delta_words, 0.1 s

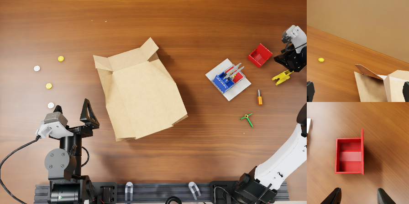R 450 811 427, -39 82 42, 75 1 67, 39. L -228 711 210, -7 7 99, 94 -34 9, 92. Camera 896, 0 95 30, 100 0 0

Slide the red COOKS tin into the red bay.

R left 3 up 4 away 1 tipaway 2 ccw 1 tipleft 1 open 1 L right 0
